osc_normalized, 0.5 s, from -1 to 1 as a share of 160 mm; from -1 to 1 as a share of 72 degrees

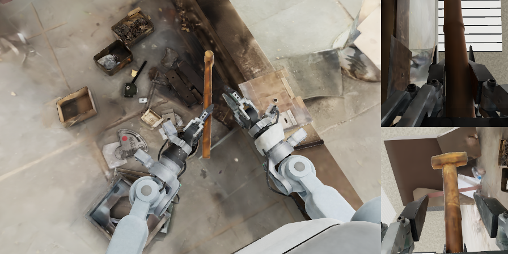R 448 -223 359, 99 17 0, 0 0 -100, 55. L 425 -160 357, 45 -89 -1, 1 -1 100, 23. Camera 146 51 1206, 29 -15 -95, -46 -89 0

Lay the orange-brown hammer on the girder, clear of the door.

[0.175, 0.234, 0.007, 0.003, 0.005, 0.038, -0.10, 0.000, 0.000, 0.000, 0.000, 0.000, 0.000, 1.00]
